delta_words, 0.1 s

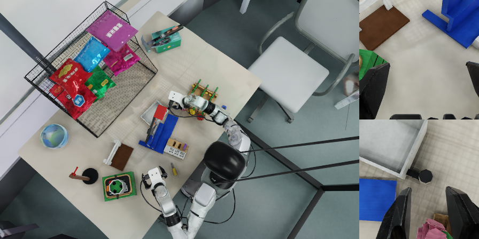R -25 1269 462, -55 82 18, 32 0 95, 35. L -132 1218 100, -39 63 67, 90 11 42, 81. Camera 1331, 0 96 28, 100 0 0

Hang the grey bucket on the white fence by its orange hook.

R right 0 close 1 L left 21 up 3 near 13 tipaway 2 ccw 11 tipleft 2 open 1
